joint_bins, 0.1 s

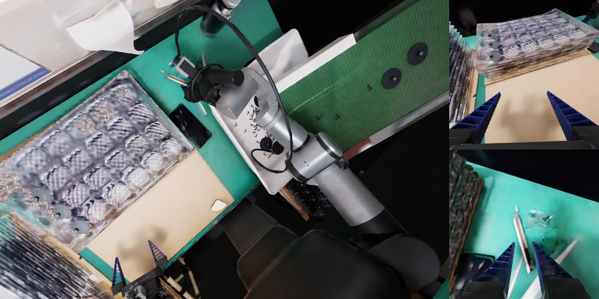R joints -60 -20 24 -40 -38 58 -93, 578 -162 27, 43 15 -89, 34 -94 0, 40. L joints 51 51 0 -129 28 8 81, 238 323 94, 79 -20 -58, -26 -97 -1, 103. Camera 540 26 753, -32 -21 -93, -54 -76 36

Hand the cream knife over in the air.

128 129 128 130 128 127 128 84 128 128 128 128 128 128 128 255
